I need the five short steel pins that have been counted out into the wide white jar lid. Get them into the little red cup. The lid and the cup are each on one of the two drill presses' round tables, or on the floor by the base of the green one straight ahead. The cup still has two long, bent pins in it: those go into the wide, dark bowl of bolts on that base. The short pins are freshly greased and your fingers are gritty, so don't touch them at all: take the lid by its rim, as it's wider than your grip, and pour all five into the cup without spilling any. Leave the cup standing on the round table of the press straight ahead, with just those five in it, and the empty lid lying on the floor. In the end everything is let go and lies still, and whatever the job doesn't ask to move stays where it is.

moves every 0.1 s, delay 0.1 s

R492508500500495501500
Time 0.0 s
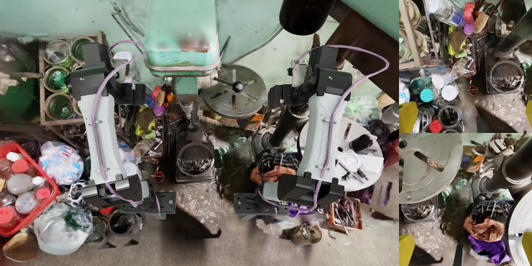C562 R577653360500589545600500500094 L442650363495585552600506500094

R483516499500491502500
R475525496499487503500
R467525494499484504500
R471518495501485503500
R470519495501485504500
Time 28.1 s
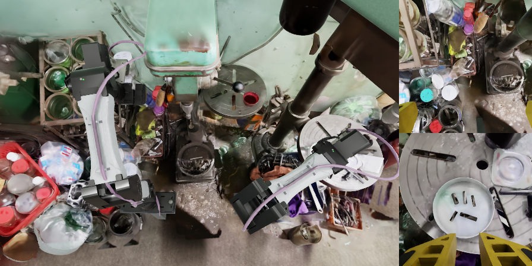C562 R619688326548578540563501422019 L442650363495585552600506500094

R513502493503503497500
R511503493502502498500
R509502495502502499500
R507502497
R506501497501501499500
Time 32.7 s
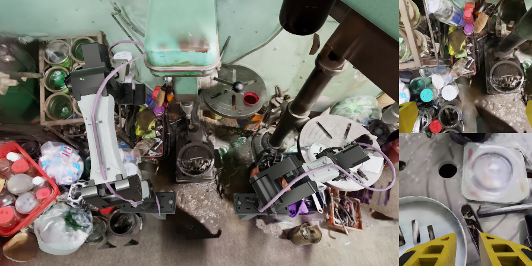C562 R634706326554576537555501417019 L442650363495585552600506500094

hold
hold
R500500501500499501492
R500500500500499501492
R500500500500499501489
R500499501500499500491
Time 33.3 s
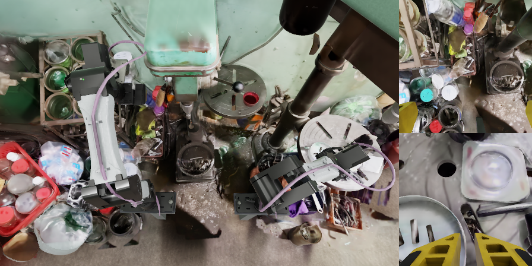C562 R634707326554576537555501417009 L442650363495585552600506500094

R500499500500499500494
hold
hold
hold
R497494498498500502499
R495489495497500504499
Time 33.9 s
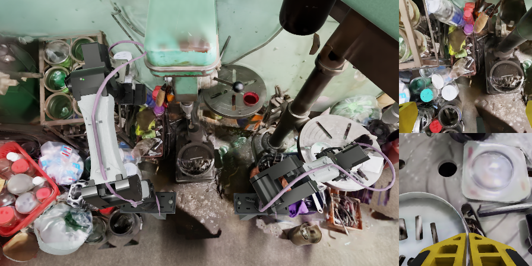C562 R633707326553576537556501417001 L442650363495585552600506500094

R494480496494499502499
R495472498493497498499
R490467506494493495499
R483467513494490494499
R480470517496488495499
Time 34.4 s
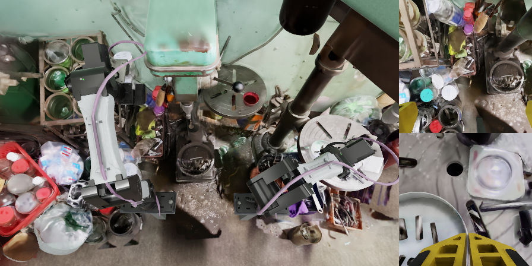C562 R630700327550579535560498420001 L442650363495585552600506500094

R481472518498489495499
R490479511500494496499
R496486505500497496499
R501490500500500497499
R502490500500500497499
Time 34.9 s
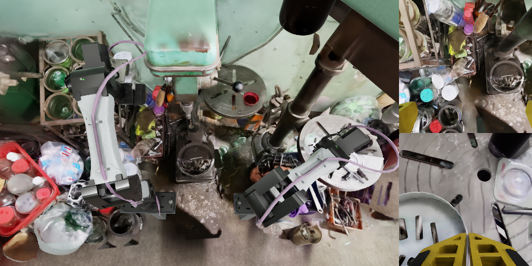C562 R625694332547579539569495428001 L442650363495585552600506500094

R503489501501501496499
R504489501501501496499
R504489501501501496499
R504492501501500497499
R502496501
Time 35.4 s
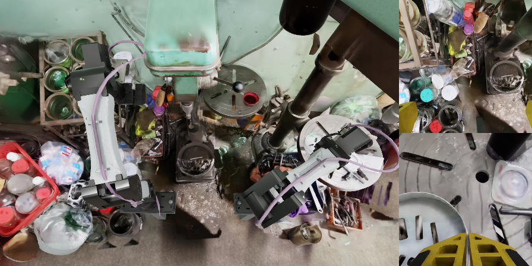C562 R625692332549578539569493428001 L442650363495585552600506500094

hold
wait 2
R491497507500496501500
R481495513499491502500
R472489521499486502499
R467487523499484502500
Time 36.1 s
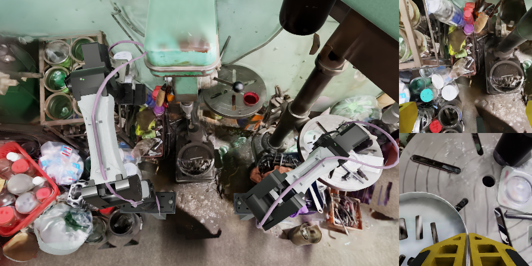C562 R622690335547577542573493432001 L442650363495585552600506500094

R473491517499487502500
R472492517498487503500
R471492519498486503499
R470490520498485503500
R470490521498485502500
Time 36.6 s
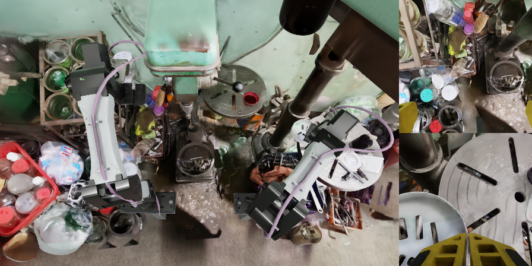C562 R612683344539577551585492448001 L442650363495585552600506500094

R468492521498485503500
R469494521497485503500
R470494522496485502500
R470492523496485501500
R473493521496486500500
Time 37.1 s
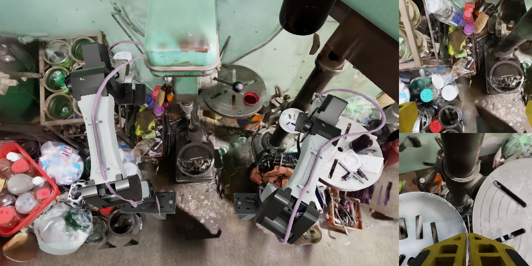C562 R601677355528576559594491467001 L442650363495585552600506500094

R474494521495486498500
R474495522495486496500
R476496520495487496500
R476496521495486495500
R476495522495486494500
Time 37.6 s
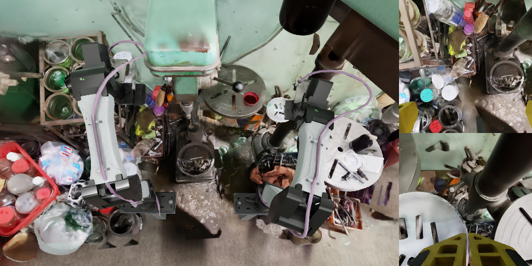C562 R589670366517576563598486490001 L442650363495585552600506500094

R478497521495487495500
R477498523495485494500
R477498524495483494500
R480500521495485494500
R482499525496484493500
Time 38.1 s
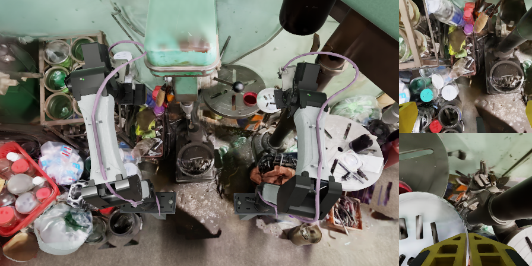C562 R580666376511576564597478510001 L442650363495585552600506500094

R484498529496482491500
R488497530497482487500
R490498526498482484500
R494500520499484481500
R496498518501485480500
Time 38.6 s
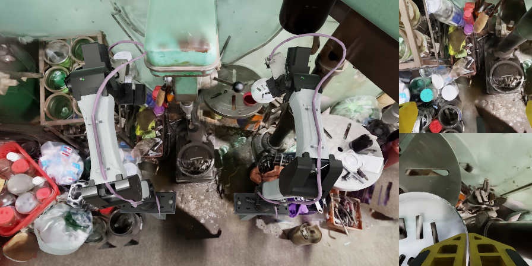C562 R575662388507575565589465531001 L442650363495585552600506500094

R498497520503485479500
R498496521504485479500
R498494522505484479500
R497494523506484480500
R496493522507483481500
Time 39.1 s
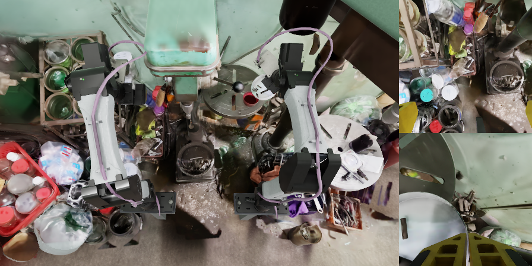C562 R574660394511570570570444545001 L442650363495585552600506500094

R495495520507483483500
R496499516505487487500
R494504512503488489500
R492509510502488490500
R491512507501488492500
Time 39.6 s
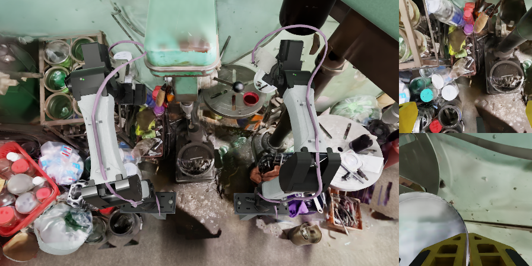C562 R573654400511561578549428549001 L442650363495585552600506500094

R490513505501488492500
R489511504502488493500
R489510502503489494500
R490508500503490495500
R493505499502493497500
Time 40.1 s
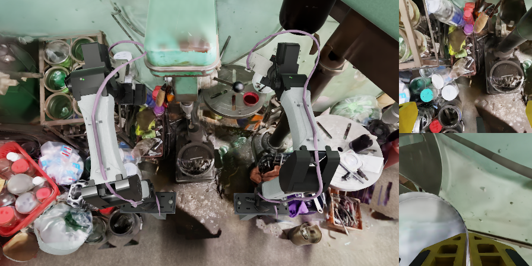C562 R571656402507559581535423553001 L442650363495585552600506500094

R495502500502495499500
R496503500501497500500
R496505499
R497506498
R497506498
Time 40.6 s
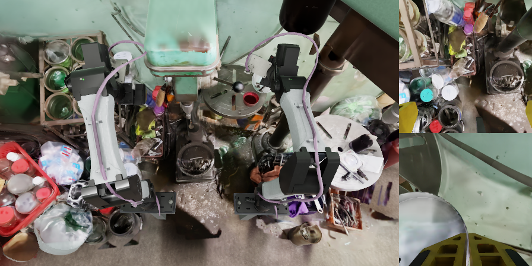C562 R570656402505557582531421553001 L442650363495585552600506500094

R498504499
hold
hold
hold
hold
